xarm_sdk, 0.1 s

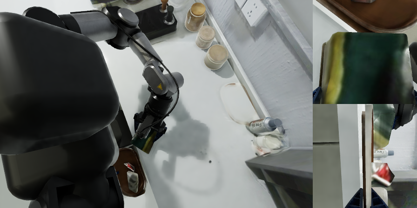R -27 -193 14, 98 17 -2, 2 0 100, 6. L 150 -89 41, -53 -47 -71, -66 75 0, 84. Camera 174 -158 825, 9 23 -97, 93 -37 0
right.set_servo_cartesian([-27.1, -192.9, 14.3, 91.3, -0.4, 100.0])
right.set_gripper_position(49)
left.set_servo_cartesian([149.9, -88.6, 41.0, 180.0, -45.0, -138.3])
left.set_gripper_position(709)

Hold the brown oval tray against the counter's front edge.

right.set_servo_cartesian([-14.0, -193.3, 12.5, 91.4, -0.3, 100.4])
right.set_gripper_position(0)
left.set_servo_cartesian([157.4, -77.3, 39.9, 179.7, -45.0, -137.9])
left.set_gripper_position(362)
